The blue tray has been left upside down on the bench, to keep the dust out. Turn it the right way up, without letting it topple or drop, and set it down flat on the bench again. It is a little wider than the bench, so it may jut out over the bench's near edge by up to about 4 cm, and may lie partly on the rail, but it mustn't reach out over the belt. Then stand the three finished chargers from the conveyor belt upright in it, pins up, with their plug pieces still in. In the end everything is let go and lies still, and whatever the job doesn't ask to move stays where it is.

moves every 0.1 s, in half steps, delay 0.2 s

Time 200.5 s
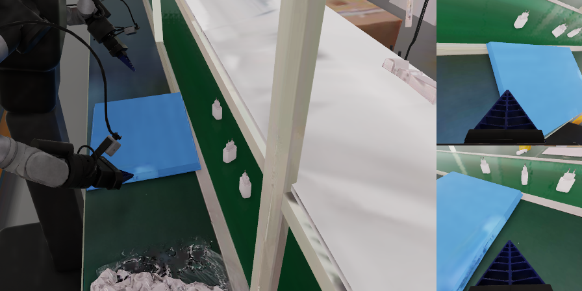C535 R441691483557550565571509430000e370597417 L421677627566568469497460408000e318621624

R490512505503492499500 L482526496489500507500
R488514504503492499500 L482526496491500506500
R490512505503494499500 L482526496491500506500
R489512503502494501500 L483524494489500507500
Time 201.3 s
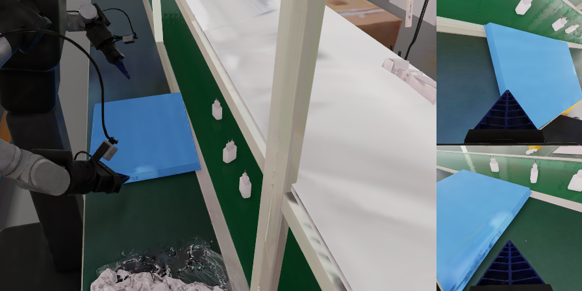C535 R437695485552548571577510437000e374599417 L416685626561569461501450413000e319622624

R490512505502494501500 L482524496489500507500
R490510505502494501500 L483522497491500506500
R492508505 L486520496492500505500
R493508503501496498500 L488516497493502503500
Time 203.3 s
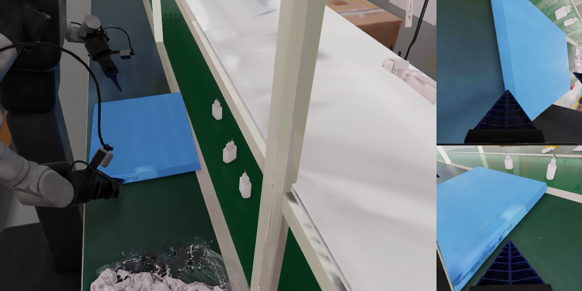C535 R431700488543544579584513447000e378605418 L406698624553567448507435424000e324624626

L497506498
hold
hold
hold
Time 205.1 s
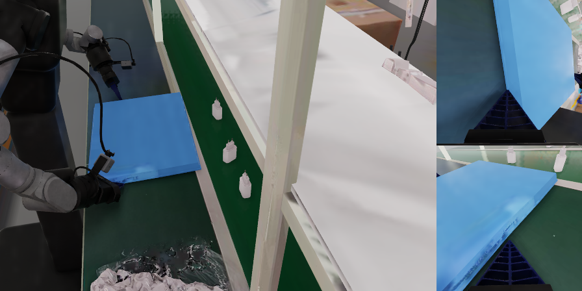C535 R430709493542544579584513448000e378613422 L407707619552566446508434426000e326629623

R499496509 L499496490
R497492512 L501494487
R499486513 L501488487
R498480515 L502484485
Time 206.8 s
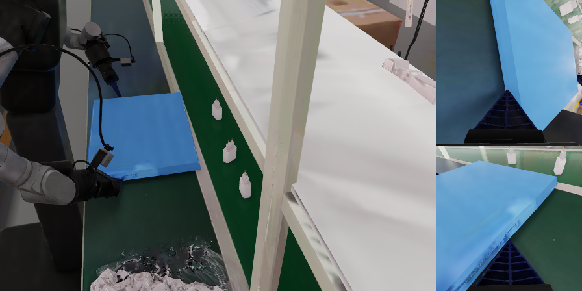C535 R430705494543545578584512447000e377609421 L407703618553568449509435424000e323627622

R500446519509500485500 L500454484497502489500
R500442519510500483500 L500450484497502489500
R500440519510498480500 L500448484500504488500
R497440517510498480500 L497446482500504488500
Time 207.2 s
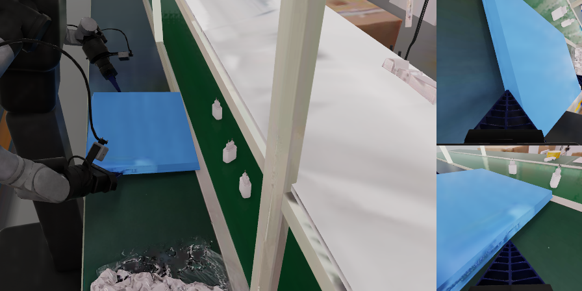C535 R430698494546540579585505448000e373607420 L407696618556565449506436424000e320625621

R495440516509498482500 L494446482498502487500
R492440514509498482500 L488448481497504489500
R492438514510498480500 L486448480497504489500
R488440512510500480500 L485446479498504487500
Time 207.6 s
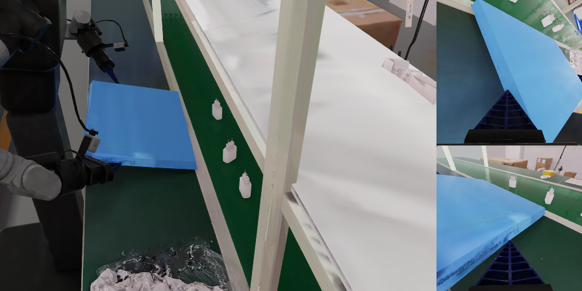C535 R430688494550531580585495448000e367604420 L406686618561562451501437422000e314621618

R484442511510500480500 L481446477498504487500
R482442510509498482500 L479446478499504490500
R482440510509498482500 L479446478499504490500
R480440509510498480500 L479446478498504487500
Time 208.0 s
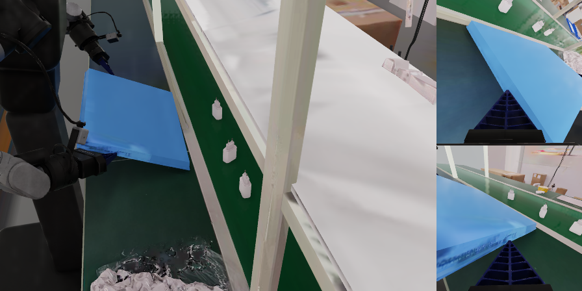C535 R428678494554522581584486447000e362601421 L402677617566558452496439421000e309618613

R480442509508498479500 L477446476498504487500
R480444509507496481500 L477446476499504490500
R480446509507496481500 L477448476499504490500
R481448507507498481500 L480450476498504487500
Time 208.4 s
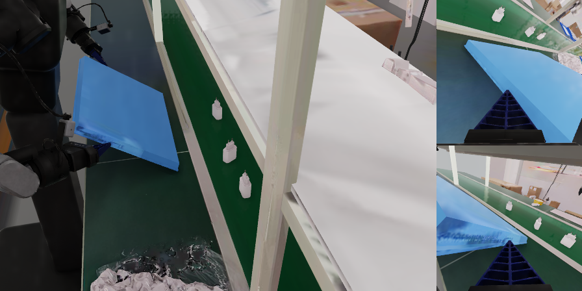C535 R425668493556512582582478447000e357597422 L398667616570553453492441420000e304614608

R483448508506498483500 L481450477497506489500
R485448509506498483500 L485450479499506490500
R485450509508498484500 L486452480499504490500
R487454511507496485500 L489454479499504490500
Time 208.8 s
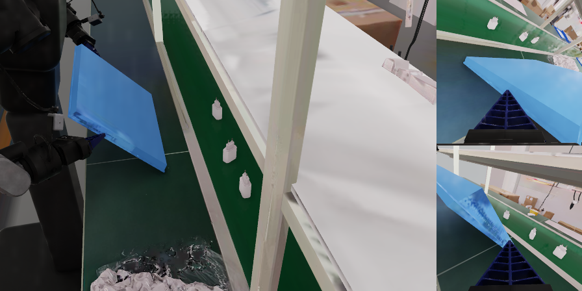C535 R422660492557503582579470446000e354595422 L394658615574549453487442419000e300610602

R489456510505496484500 L492458479499506490500e497502477
R489458510505496484500 L495458481499506490500e500504481
R489458510505498484500 L500458481499506490500
R491460511504498486500 L500462481500506493500
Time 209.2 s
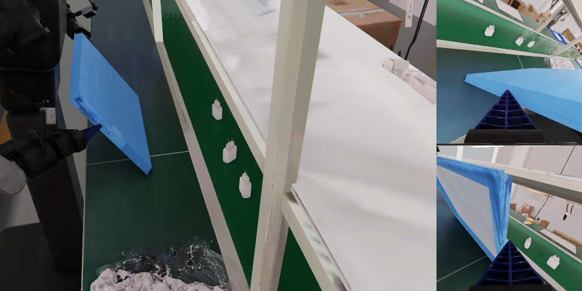C535 R421652492557495582576464446000e352593423 L391650615577545454484444418000e299608598

R493464512506496487500 L500464481500506493500
R493466512503496495500 L501466479497506498500
R493470512502498501500 L501470479496506502500
R493474512499498509500 L502476478494506510500
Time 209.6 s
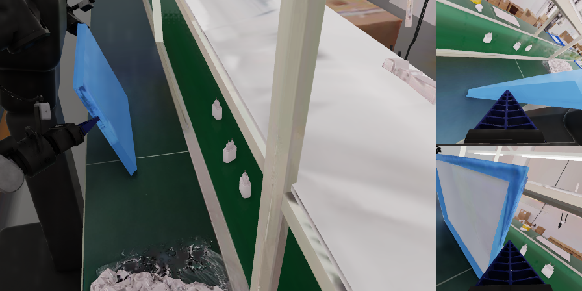C535 R420646492556490582573459445000e351591423 L391644615579543455482446418000e298607597

R494478513498496515500 L502482478493506515500
R493482515497496520500 L502486478493508519500
R495484516498496522500 L502490478491508523500
R495486516498496522500 L500494477493508524500
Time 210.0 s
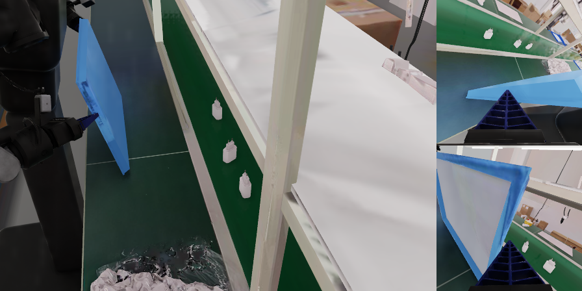C535 R420644492557498582576465446000e351583422 L392641615575549455488442419000e297603601

R495486516498496522500 L500494477492508525500
R493486515498496522500 L500494477492508525500
R495486516498496522500 L498494476490506524500
R497488517498496522500 L498496476490506524500
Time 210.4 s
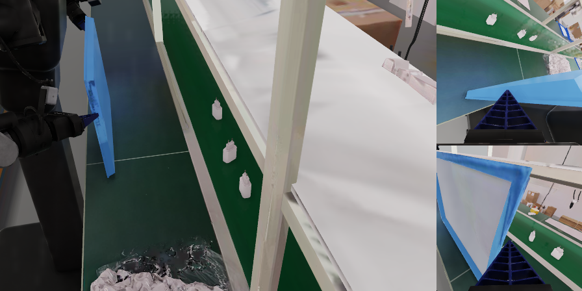C535 R420644492557512581582478447000e355572420 L392641615564559452499437422000e297596611

R497488517498496522500 L499498478491508523500
R497490517500496519500 L499500478492508521500
R496490518501496517500 L498502480491504518500
R496486518502496508500 L498500480494504510500e510498518
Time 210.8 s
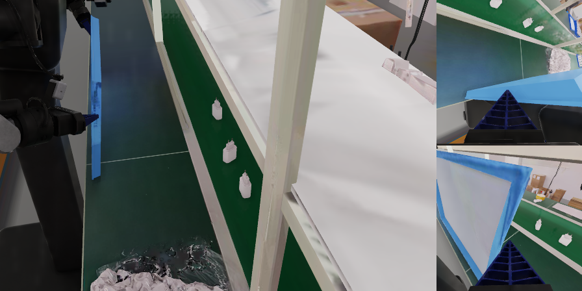C535 R421646491554526580584491447000e361563419 L392642614553568449510435425000e300590621

R496484518 L498496480495504504500
R497484517505498499500 L497494477495504501500
R497484517507498497500 L496494479494506499500
R498484518505496496500 L496494479494506499500
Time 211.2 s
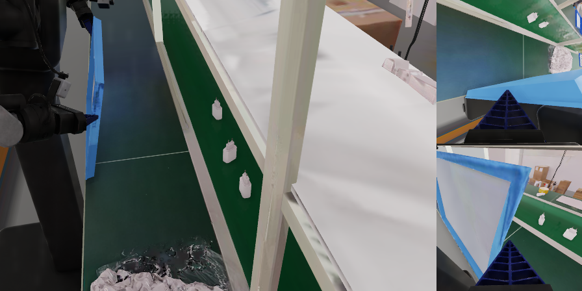C535 R420646491551531580585495447000e364560418 L392642615548571448515435425000e302588625

R500484516505496496500 L499494478494504499500
R498486515504496498500 L500494477495504501500
R497486517 L499494478495504501500
R497486517 L497494477496504500500
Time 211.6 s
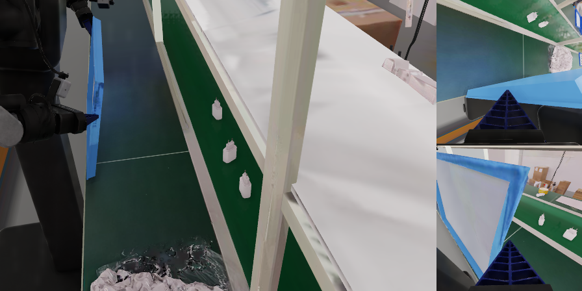C535 R420646492552530580585496447000e363560418 L392642615548570448514435425000e302588625

R497484517504496498500 L497494477494504499500
R497484517504496498500 L499494478496506500500
R497484517507496497500 L499494478496506500500
R497486517507496497500 L499494478496504500500
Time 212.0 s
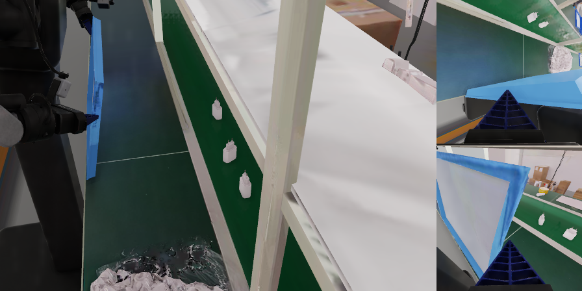C535 R420646492552531580585495447000e364560419 L392642615548571448515435425000e302588625

R497486517504498498500 L499494478494504499500
R497484517 L499494478494504499500
R497484517505496496500 L497494477496504500500
R497484517507496497500 L497494477495504501500
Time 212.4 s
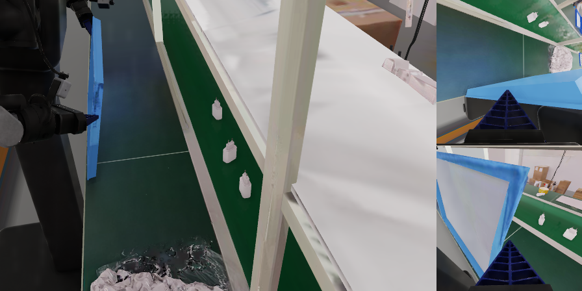C535 R420646492552531580585496447000e364560418 L392642615548571448514435425000e302588625

R497484517505496499500 L497494477495504501500
R497484517504496498500 L499492478496506500500
R500488516505496496500 L500500481494506499500
R501492514505496496500 L500506484494504499500
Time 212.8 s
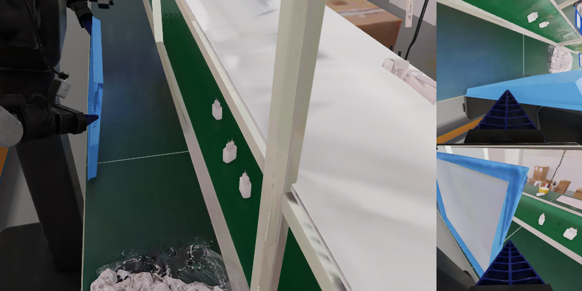C535 R420646491552530580585496447000e364560418 L392643615548571448515435425000e302588625

R502496513 L502514482495504501500
R502498515 L506514483
R511498516 L514508485496504500500
R519496519 L523502486494504499500
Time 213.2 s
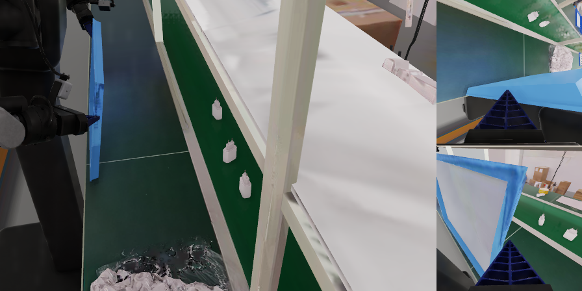C535 R421647492551530580585495447000e364561418 L392645615548570448514435425000e303589626

R515492518 L518500485496504500500
R513492517 L518500485
R517492518 L522500487
R519492519 L522500487496504500500
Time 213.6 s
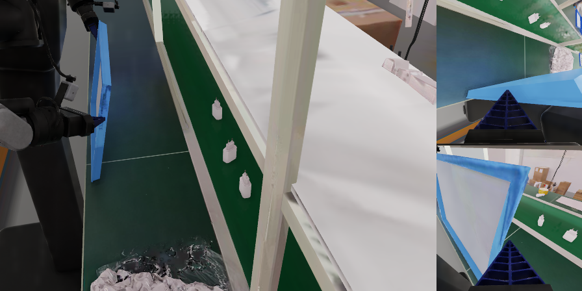C535 R425648493551530581585495448000e365564417 L396646616548570448514435425000e306590629

R521494520 L524502487496504500500
R522494521 L526502488496502500500
R524494519 L526502488496502500500
R515492518 L517500487496504500500
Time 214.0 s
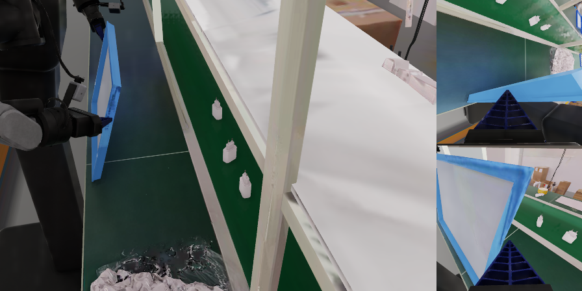C535 R430650494551530580585495447000e367567416 L402648617548570448514435425000e309591634

R515492518504498500500 L517500487496504500500
R519496519 L522502487496504500500
R522496521 L526504488496504500500
R516494519503496499500 L520502486
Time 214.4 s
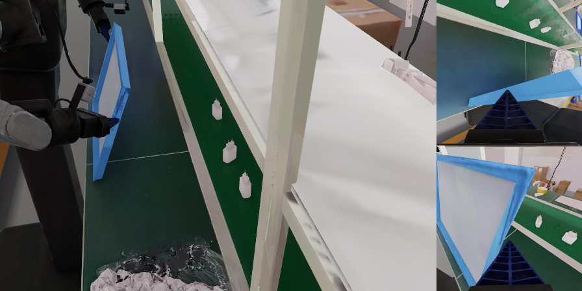C535 R434651495551530580585496447000e370570415 L406649618548570448514435425000e313591637

R516494519502496501500 L520502486
R519496519 L523504489
R521498520503498502500 L525506490
R516496519 L520504486
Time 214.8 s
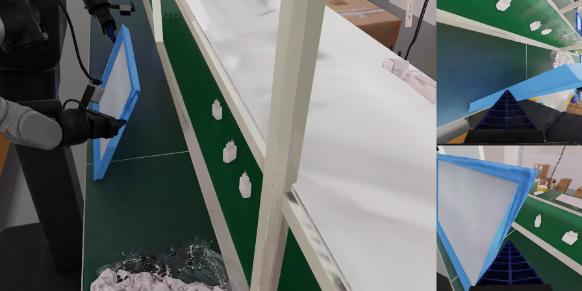C535 R439653496551532580585497447000e373572414 L411650619548570447514435425000e317592641

R516496519 L520504486497502498500e516514508
R519498519503496502500 L522506487e518516509
R521500520 L523508489
R518498520503496502500 L522506487
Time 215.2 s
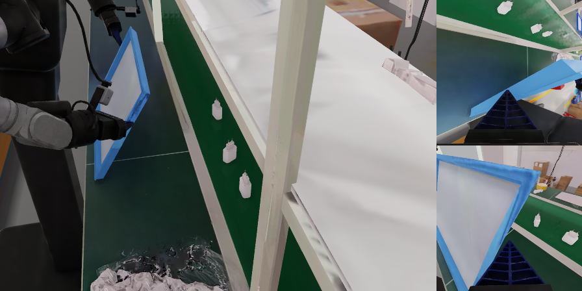C535 R443655497550533580585499447000e376576413 L416652620549570448513435425000e321593644

R516498519 L520506486497504498500
R518500520503498502500 L522508487
R518502520 L523510489
R516500519503496502500 L520508486
